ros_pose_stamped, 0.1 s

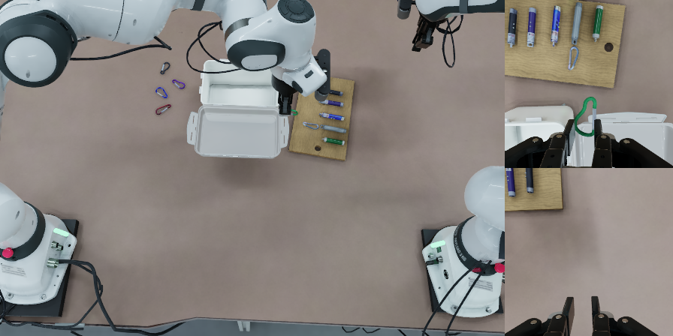R 547 -444 159, 0 0 -100, 98 -17 0, 23. L 338 -79 147, 0 0 -100, -100 4 0, 25. Camera -271 -11 1123, 41 1 -91, 3 -100 1
right_pose: {position: {x: 0.5466, y: -0.4438, z: 0.1594}, orientation: {x: 0.766, y: 0.643, z: -0.003, w: 0.001}}
right_gripper: {position: 0.0227}
left_pose: {position: {x: 0.3376, y: -0.0791, z: 0.1474}, orientation: {x: -0.691, y: 0.723, z: -0.003, w: 0.000}}
left_gripper: {position: 0.0254}

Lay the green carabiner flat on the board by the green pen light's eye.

right_pose: {position: {x: 0.5468, y: -0.4440, z: 0.1595}, orientation: {x: 0.766, y: 0.643, z: -0.003, w: 0.001}}
right_gripper: {position: 0.0232}
left_pose: {position: {x: 0.3308, y: -0.1206, z: 0.1583}, orientation: {x: -0.707, y: 0.707, z: 0.002, w: -0.001}}
left_gripper: {position: 0.0000}
